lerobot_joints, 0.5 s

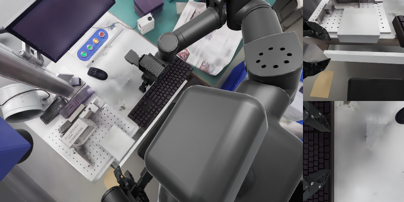R joints -54 -58 81 -124 -141 21 -78, 296 -160 65, 5 0 -100, 0 -100 0, 103. L joints 96 112 19 -152 47 62 64, 130 286 25, 50 0 -87, -87 0 -50, 53. Camera 152 18 839, 10 -13 -99, -79 -62 0
{"right_j1.pos": -54.1, "right_j2.pos": -58.0, "right_j3.pos": 81.4, "right_j4.pos": -124.5, "right_j5.pos": -141.1, "right_j6.pos": 20.7, "right_j7.pos": -77.9, "right_grip.pos": 96, "left_j1.pos": 95.9, "left_j2.pos": 111.7, "left_j3.pos": 19.0, "left_j4.pos": -151.7, "left_j5.pos": 47.3, "left_j6.pos": 62.3, "left_j7.pos": 64.1, "left_grip.pos": 49}

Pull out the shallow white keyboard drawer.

{"right_j1.pos": -54.3, "right_j2.pos": -58.1, "right_j3.pos": 81.6, "right_j4.pos": -124.5, "right_j5.pos": -141.2, "right_j6.pos": 20.6, "right_j7.pos": -77.9, "right_grip.pos": 96, "left_j1.pos": 100.6, "left_j2.pos": 114.5, "left_j3.pos": 22.5, "left_j4.pos": -147.1, "left_j5.pos": 47.5, "left_j6.pos": 59.5, "left_j7.pos": 64.0, "left_grip.pos": 48}
